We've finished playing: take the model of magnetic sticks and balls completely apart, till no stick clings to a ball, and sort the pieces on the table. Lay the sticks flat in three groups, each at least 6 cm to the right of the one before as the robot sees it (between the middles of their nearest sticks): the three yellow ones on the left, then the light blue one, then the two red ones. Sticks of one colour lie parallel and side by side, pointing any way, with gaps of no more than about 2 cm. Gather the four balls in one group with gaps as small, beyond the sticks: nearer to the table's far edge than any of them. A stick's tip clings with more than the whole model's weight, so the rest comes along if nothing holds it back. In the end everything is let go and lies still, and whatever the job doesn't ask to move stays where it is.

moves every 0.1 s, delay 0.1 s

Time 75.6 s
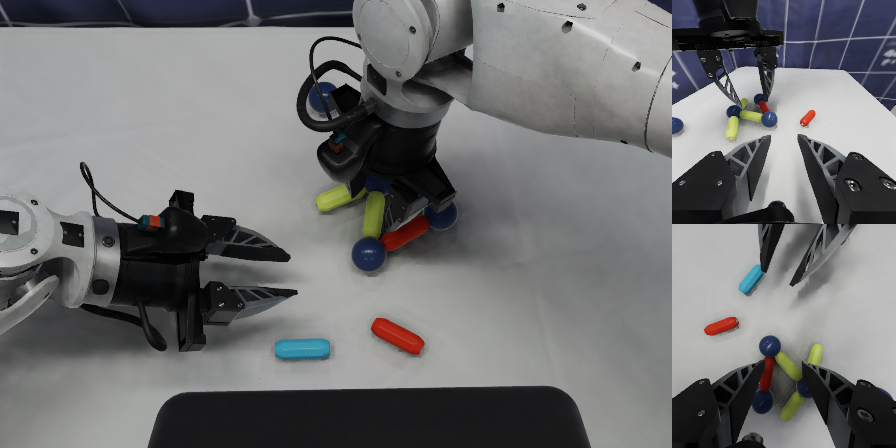C562 R508699360484598487436500577044e573612317 L488698343588546512514500401033e395634273

R500498508e494493503 L505499517500496501500
R501498508 L503499511
R500500507 L503499511501498500500
R501503507 L504500514501497500500
R501504508 L505500517501496501500e508509503
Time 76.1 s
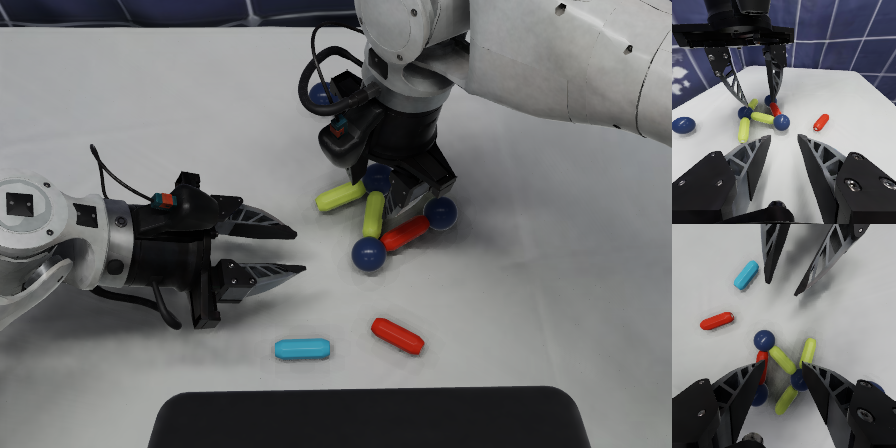C562 R508698364484598487436500577044e570611318 L490698349587547517519500402033e397636275

R502505507 L505500517500496501500e508509503
R502505507 L505501515500496500500
R502505507 L505502514500496500500
R501504506 L504501515500496500500
R501504504 L503500512
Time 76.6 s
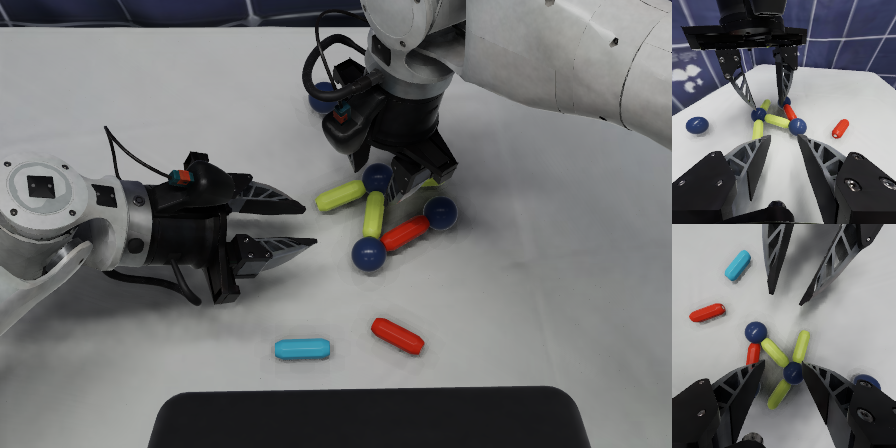C562 R508700368484598487436500577044e568612319 L492698356585548522526500403033e400639277

R501504503 L503500511500497501500
R501504504 L503501510500497501500
R501503504 L504501510
R501503504e494496502 L503502510501498500500
R501503503e495496502 L502501509500497500500
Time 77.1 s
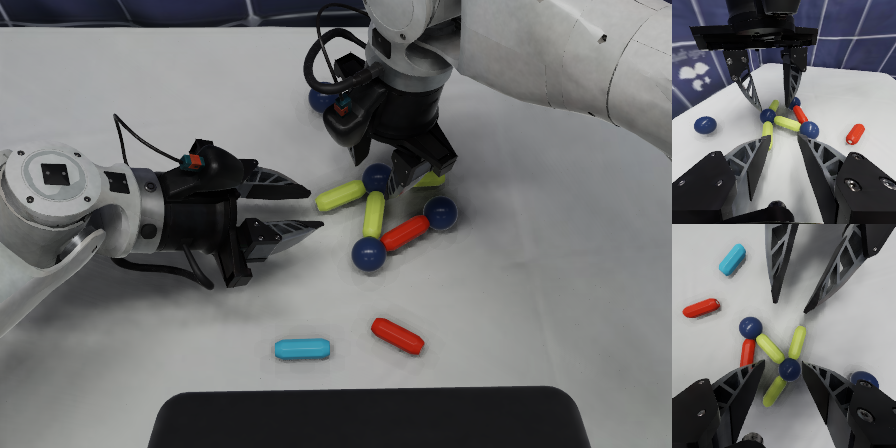C562 R509701369484598486436501577044e565612319 L493699361583549526529500404033e403640279

R501501506 L502502507
R500501505 L502501507500498500500
R501502503 L502501507
R501502502 L502501506
R501502502 L502501506500499501500
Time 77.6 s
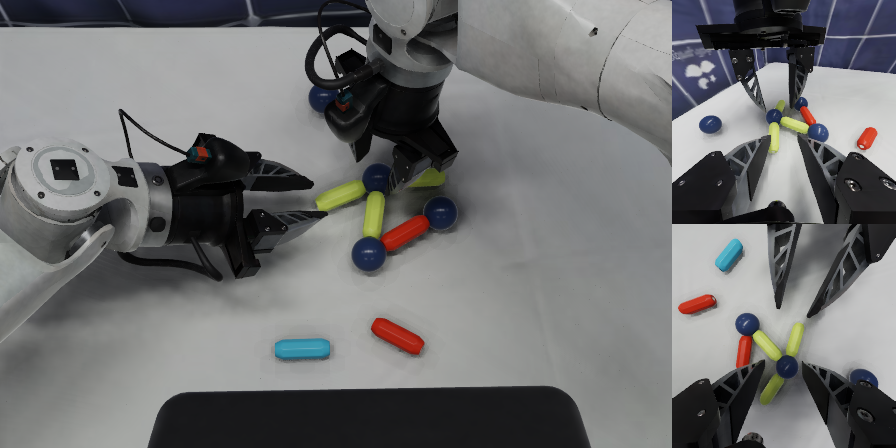C562 R509701371484598487436500577044e563612320 L493700363583549528532499405033e404641280

R500503502 L502501506500498501500
R500503502 L503501506
R501503502 L503501506
R501502502 L502501506501499500500
R501502502 L502501506501498500500
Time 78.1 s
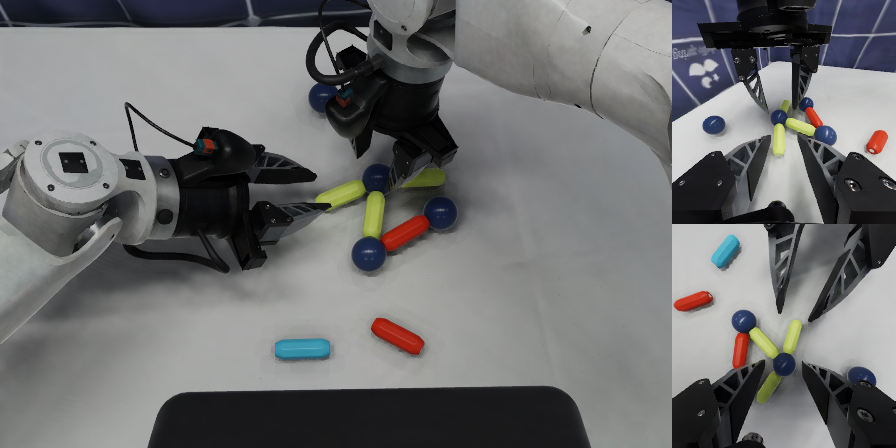C562 R509702373484598487436500577044e562612320 L494701366582550530534500406033e406642281

R501503502 L502501505
R501503502 L502502505500499500500
R500502501 L501502504
R500502500 L501500503
R500502499
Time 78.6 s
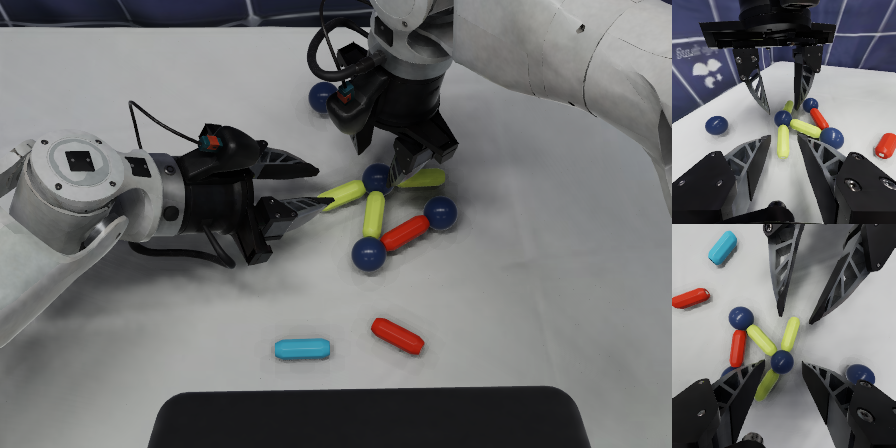C562 R509702374484598487436500577044e561612320 L495701367581549531536500407033e407643282

R501502499
hold
Re499496501
Re499496501
R500498502
R499498501
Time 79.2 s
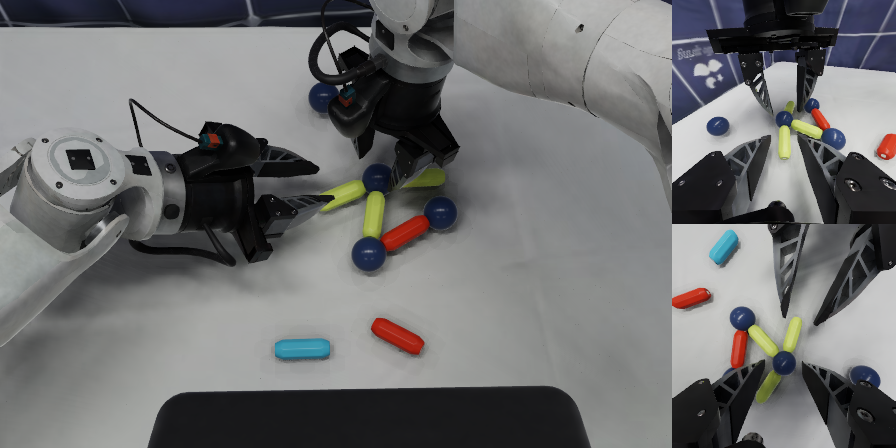C562 R509702373484598487436500577044e560612320 L495701368581549531536500407033e407643282

hold
hold
hold
hold
hold
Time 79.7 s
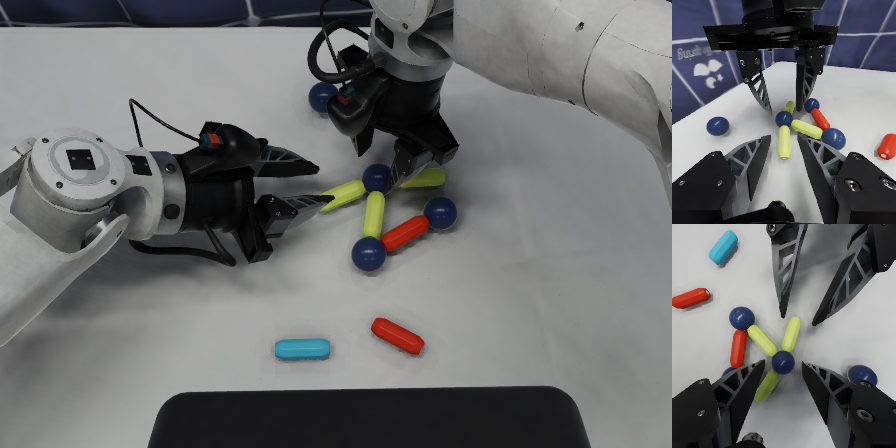C562 R509702373484598487436500577044e560612320 L495701368581549531536500407033e407643282

R500504500 L503505501
R499508500 L507510502500499500500
R499511499 L509511502
R500511498 L508510501
R500510498 L506510501
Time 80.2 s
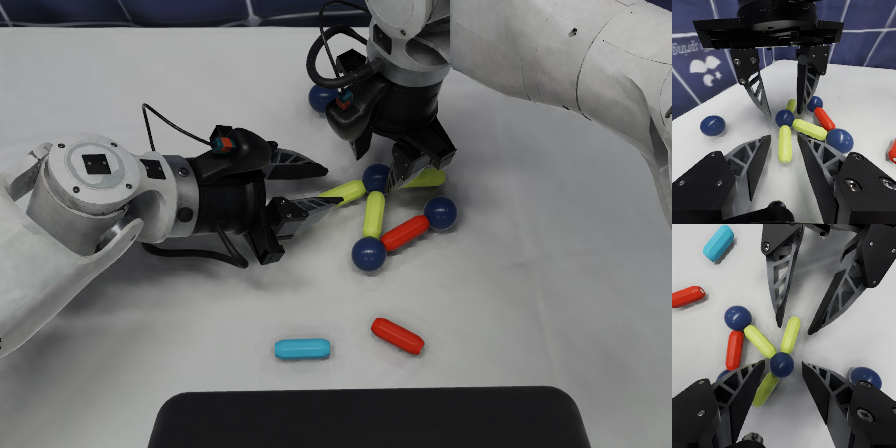C562 R509705373484598487437500577044e559613320 L498705369581550532537500407033e410645283

R500509499 L506509502
R500508499 L505508502
R500508499 L505507502
R500507499 L504506502500499500500
R500506499 L504505501
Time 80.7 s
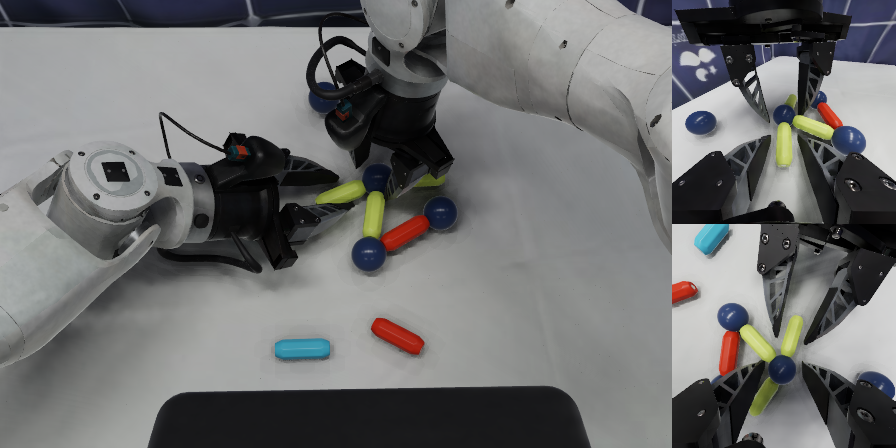C562 R509708373484598487437500577044e558615320 L500709370581550532537500407033e413647285

R501504499 L503503500
R501503499500500500477 L501502499499500500475
R501502500500500500477 L500501499500500500475
R501502499500500500487 L500500500500500500486
R501502499500500500488 L500500500500500500490
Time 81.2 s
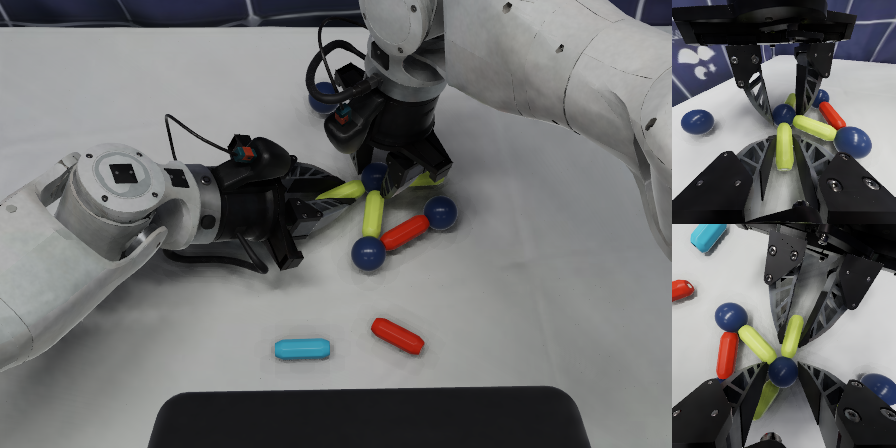C562 R508709373483598487437500577034e558615320 L501710370580550533538500407019e414647285

R501502499500500500488 L500500499500500500490
R501502499500500499488 L500500499500500500490
R501502499 L498500499
L496500498
L494500497
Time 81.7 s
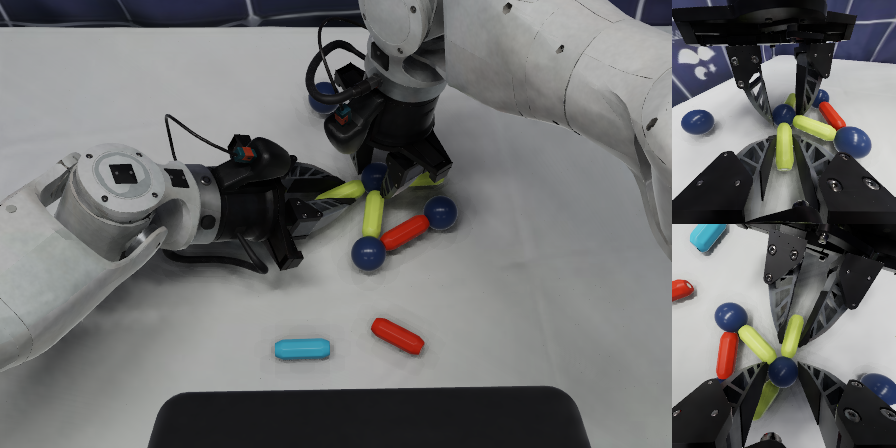C562 R508709373484598487437500577034e558615320 L501710370580550533538500407019e413647285

L494500498
L496498498
L498496499
L498496499
L498495499
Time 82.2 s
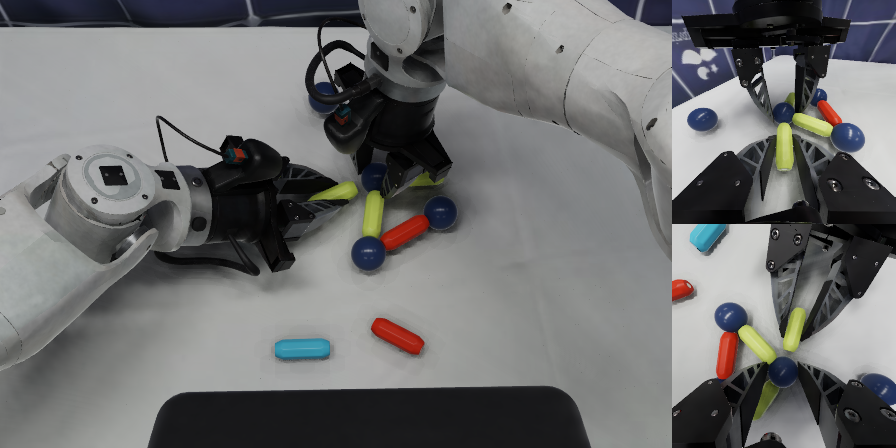C562 R508709373484598487437500577034e558615320 L499709369580550533538500407019e412646284

L498495499
L498495499
L498495499
L498496499
L498498500
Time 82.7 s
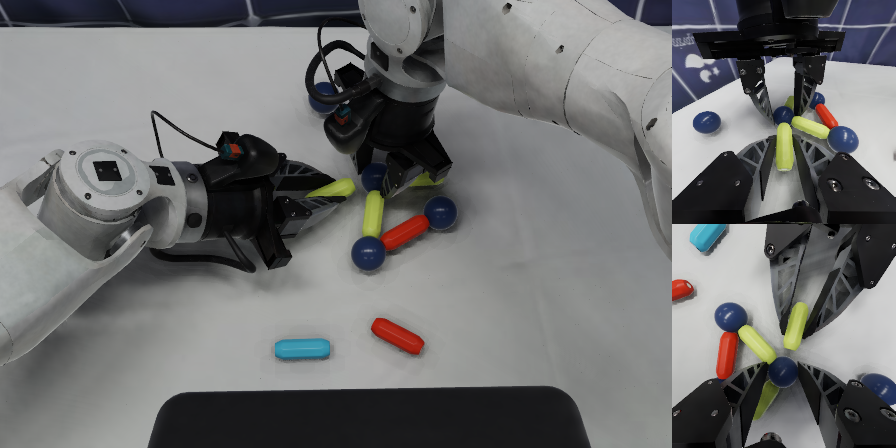C562 R508709373484598487437500577034e558615320 L498706369580550533537500407019e410645283

hold
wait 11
L499494498500502500490
L497489496500504499490
L495485497501504499490
L495484498501503500490
